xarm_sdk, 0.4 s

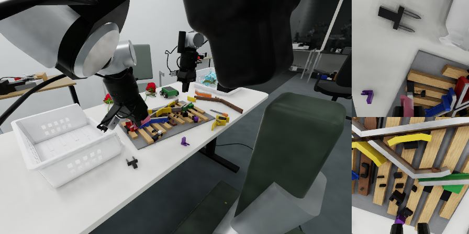R 271 -126 151, 1 14 -99, 14 -98 -14, 17. L 171 248 146, 5 -25 -97, 98 19 1, 9. Camera -295 509 447, 62 -62 -48, -70 -71 0
right.set_servo_cartesian([271.0, -125.6, 150.7, -171.9, -1.5, 8.2])
right.set_gripper_position(154)
left.set_servo_cartesian([171.0, 247.5, 146.1, 179.6, 14.6, 100.9])
left.set_gripper_position(84)

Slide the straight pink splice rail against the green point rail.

right.set_servo_cartesian([266.0, -114.8, 157.8, -170.9, 0.0, -0.4])
right.set_gripper_position(150)
left.set_servo_cartesian([177.6, 228.3, 150.7, 179.9, 14.5, 99.7])
left.set_gripper_position(0)
